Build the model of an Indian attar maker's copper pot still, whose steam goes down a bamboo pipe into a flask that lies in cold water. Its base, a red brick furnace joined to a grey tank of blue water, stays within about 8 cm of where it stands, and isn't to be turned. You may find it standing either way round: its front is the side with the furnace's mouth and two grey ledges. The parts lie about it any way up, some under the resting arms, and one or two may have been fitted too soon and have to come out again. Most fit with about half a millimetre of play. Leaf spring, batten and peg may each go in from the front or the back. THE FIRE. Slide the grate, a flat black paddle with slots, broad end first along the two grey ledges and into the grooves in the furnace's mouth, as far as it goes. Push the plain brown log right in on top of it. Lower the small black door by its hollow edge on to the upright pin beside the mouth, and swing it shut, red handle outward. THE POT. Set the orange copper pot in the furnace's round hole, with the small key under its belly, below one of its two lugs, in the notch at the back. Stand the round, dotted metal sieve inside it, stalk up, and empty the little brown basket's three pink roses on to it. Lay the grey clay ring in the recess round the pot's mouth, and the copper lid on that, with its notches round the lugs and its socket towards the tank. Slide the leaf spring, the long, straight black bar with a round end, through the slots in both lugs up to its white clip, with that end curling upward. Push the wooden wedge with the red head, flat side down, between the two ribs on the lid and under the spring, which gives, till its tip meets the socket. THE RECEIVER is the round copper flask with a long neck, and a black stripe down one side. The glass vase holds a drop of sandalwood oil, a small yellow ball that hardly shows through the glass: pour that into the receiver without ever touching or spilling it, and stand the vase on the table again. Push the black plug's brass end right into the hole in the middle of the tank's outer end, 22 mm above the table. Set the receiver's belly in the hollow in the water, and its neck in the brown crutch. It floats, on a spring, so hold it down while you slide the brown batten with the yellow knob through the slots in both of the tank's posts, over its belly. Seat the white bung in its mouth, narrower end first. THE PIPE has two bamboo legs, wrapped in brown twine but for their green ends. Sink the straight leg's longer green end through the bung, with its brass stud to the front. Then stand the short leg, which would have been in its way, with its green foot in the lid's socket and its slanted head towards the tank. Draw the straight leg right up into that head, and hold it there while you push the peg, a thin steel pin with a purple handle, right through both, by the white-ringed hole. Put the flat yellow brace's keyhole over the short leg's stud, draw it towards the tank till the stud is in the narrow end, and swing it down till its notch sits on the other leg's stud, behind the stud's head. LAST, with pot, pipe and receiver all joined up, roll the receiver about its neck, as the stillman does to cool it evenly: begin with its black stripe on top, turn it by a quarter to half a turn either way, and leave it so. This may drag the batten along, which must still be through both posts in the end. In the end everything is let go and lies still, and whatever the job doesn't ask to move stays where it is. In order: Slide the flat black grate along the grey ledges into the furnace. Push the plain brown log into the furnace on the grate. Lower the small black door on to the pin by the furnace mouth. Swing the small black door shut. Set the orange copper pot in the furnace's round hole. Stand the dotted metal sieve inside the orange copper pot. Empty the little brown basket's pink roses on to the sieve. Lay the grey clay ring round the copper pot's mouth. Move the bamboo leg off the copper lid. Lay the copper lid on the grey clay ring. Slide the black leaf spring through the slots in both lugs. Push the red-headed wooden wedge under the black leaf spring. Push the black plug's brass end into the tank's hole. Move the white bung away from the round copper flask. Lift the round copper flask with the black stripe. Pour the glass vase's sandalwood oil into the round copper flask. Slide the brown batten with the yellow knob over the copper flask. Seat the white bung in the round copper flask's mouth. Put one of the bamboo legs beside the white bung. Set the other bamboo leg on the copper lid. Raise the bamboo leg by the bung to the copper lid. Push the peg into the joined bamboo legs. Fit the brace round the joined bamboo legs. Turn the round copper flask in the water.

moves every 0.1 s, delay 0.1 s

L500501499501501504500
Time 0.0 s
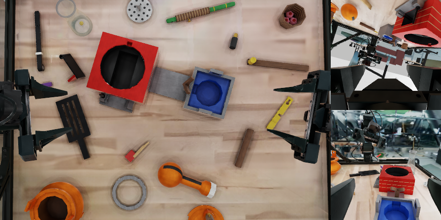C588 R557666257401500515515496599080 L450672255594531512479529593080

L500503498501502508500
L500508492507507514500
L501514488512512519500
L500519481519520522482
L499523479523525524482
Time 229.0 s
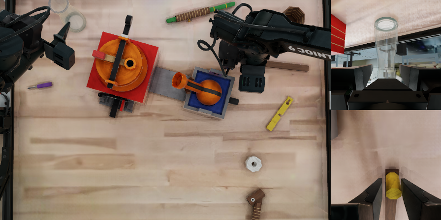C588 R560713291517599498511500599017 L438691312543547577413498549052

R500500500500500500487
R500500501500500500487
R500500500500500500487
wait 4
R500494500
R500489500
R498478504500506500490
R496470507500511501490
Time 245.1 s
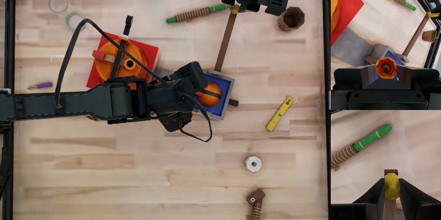C588 R545694319496599488596500472014 L514691273553579531573439531038

hold
R500501498
R500501497
R499500495
R498500493
R498501492
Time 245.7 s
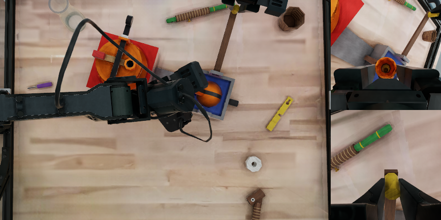C588 R545694318496599490596501472014 L514691273553579531573439531038

R497500491
R498501493
R498502493
R498502494
R497502494
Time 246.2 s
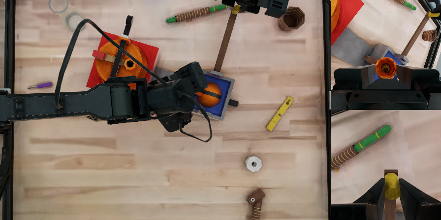C588 R545694318496600492596501471014 L514691273553579530573439531038

R497502494
R498502494
R498502494
R498501495
R497501494
R497501494
R498502495
R498502494
R498501494
R498502494
R498502494
R498501493
R497501494
R498502495
R498502494
R497501494
R499501497499499500490
R501501502500500500490
R501502505501500500490
R502501507501500499490
R502500507
R503500505501500499490
R502500502
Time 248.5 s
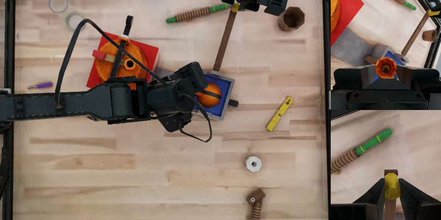C588 R545694320497600491596501471014 L514691273553579530573439531038

hold
hold
hold
R499500498499499501490
R499500496
R499499496
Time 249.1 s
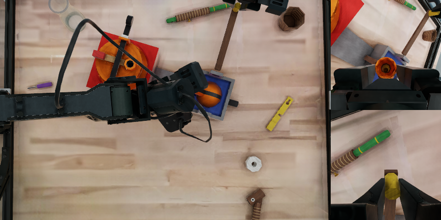C588 R546694320497600491596500472014 L514691273553579530573439531038

R499499497
R499499499
R499500499
hold
R499500500
R500501499
hold
R500500499
R501500499
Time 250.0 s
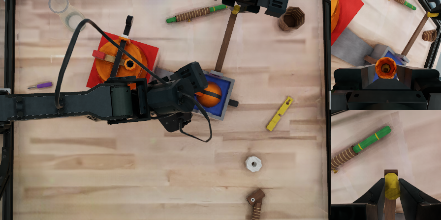C588 R546694318497600491596501472014 L514691273553579530573439531038

R500500499
R501499499
hold
R499499499
R498499500
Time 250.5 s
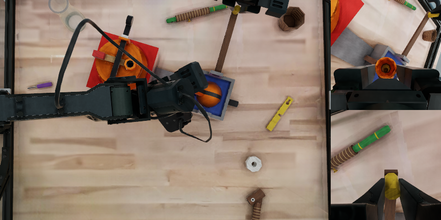C588 R546694318497600491596501472014 L514691273553579530573439531038

hold
R499501500
R500502500
R501502500
R501502498
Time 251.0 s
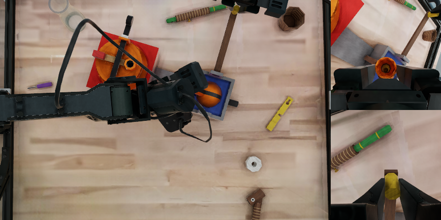C588 R545694318497600491596501472014 L514691273553579530573439531038

hold
R501499499
R500500498
R499499498
R497499496
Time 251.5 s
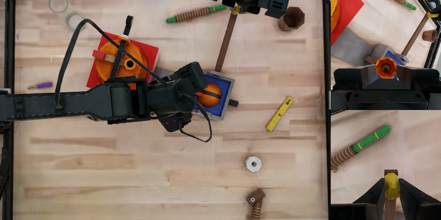C588 R546694318497600492596501472014 L514691273553579530573439531038

R497500493
R497501492
R497501491
R497501493
R497502494
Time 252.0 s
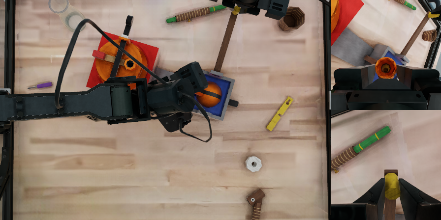C588 R546694318497600495596501471014 L514691273553579530573439531038

R498502494
R498502494
R497502494
R497502494
R497501494
R498502494
R497501495
R497501494
R497502494
R497502494
R497502494
R499502498497500500490
R500501502497500500490
R500500506
R502499508
